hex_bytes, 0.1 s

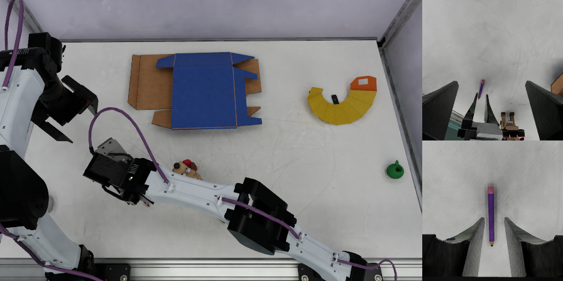R -214 834 251, -33 86 39, 75 -1 66, 27. L -343 721 381, -14 99 10, 58 0 81, 87. Camera 869, -1 91 42, 100 1 0

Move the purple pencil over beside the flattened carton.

7F880081E800800800BA57FC7FA7FF800800800016
